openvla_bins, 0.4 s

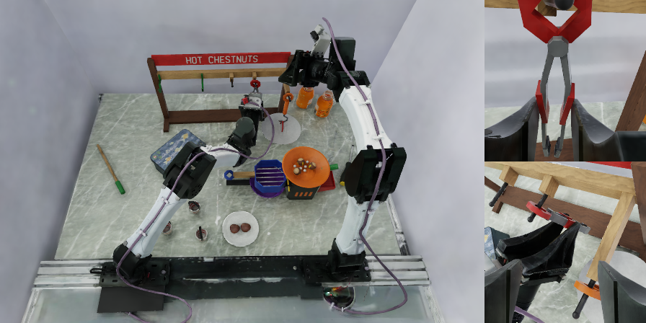R 151 -266 927, -60 -38 70, 79 -18 59, 59. L 48 -234 1074, 13 -95 28, 99 10 -13, 24. Camera 953, 3 -52 -85

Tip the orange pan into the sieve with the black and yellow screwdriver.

155 149 137 110 145 139 172 125 139 128 114 125 128 160
